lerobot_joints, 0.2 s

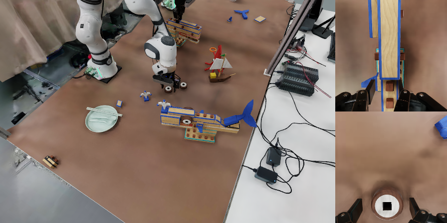R joints 30 18 -20 -144 18 161 78, 455 -468 15, 0 0 -100, -99 -10 0, 80. L joints -28 13 -36 -119 9 130 -65, 275 20 187, -1 -1 -100, -5 -100 1, 41. Camera 838 -1160 901, -28 50 -82, 88 48 -1
{"right_j1.pos": 30.4, "right_j2.pos": 18.5, "right_j3.pos": -20.4, "right_j4.pos": -144.4, "right_j5.pos": 17.7, "right_j6.pos": 161.0, "right_j7.pos": 78.5, "right_grip.pos": 91, "left_j1.pos": -27.8, "left_j2.pos": 13.3, "left_j3.pos": -35.7, "left_j4.pos": -119.2, "left_j5.pos": 8.9, "left_j6.pos": 129.7, "left_j7.pos": -64.9, "left_grip.pos": 47}

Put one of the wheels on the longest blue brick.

{"right_j1.pos": 30.5, "right_j2.pos": 18.0, "right_j3.pos": -20.5, "right_j4.pos": -144.9, "right_j5.pos": 17.6, "right_j6.pos": 161.0, "right_j7.pos": 78.5, "right_grip.pos": 91, "left_j1.pos": -29.2, "left_j2.pos": 16.3, "left_j3.pos": -34.7, "left_j4.pos": -118.1, "left_j5.pos": 12.3, "left_j6.pos": 130.5, "left_j7.pos": -67.4, "left_grip.pos": 47}
